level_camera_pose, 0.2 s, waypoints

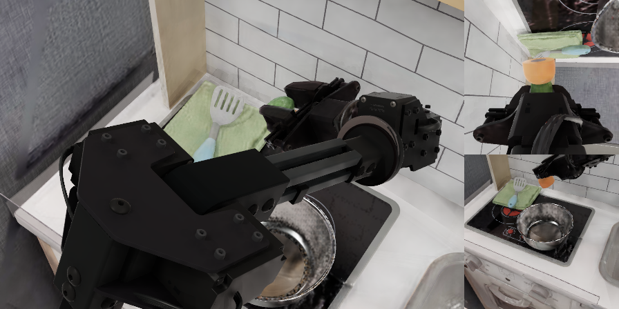R 51 478 407, -57 53 63, -71 7 -70, 26. Camera 582, 0 81 59, 100 0 0
R513619352443553563429507430026

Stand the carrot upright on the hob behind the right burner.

R515623352442546567425503433000
